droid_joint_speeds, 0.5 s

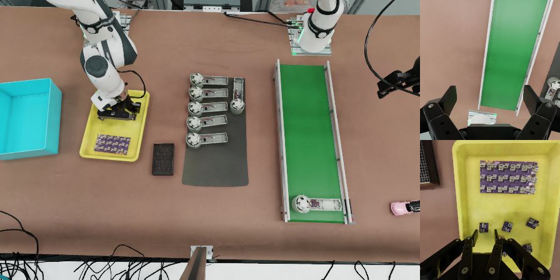R joints 27 14 -2 -143 2 157 27, 424 -331 34, 1 0 -100, -8 -100 0, 46. L joints -2 2 -1 -87 3 86 -11, 551 508 466, -4 5 -100, 12 -99 -6, 88. Camera 885 23 1039, -32 0 -95, -2 100 1

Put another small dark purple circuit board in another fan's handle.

[-0.01, 0.01, 0.00, 0.00, 0.00, 0.01, 0.00, 0.48, 0.00, 0.00, 0.00, 0.00, 0.00, 0.00, 0.00, 0.00]
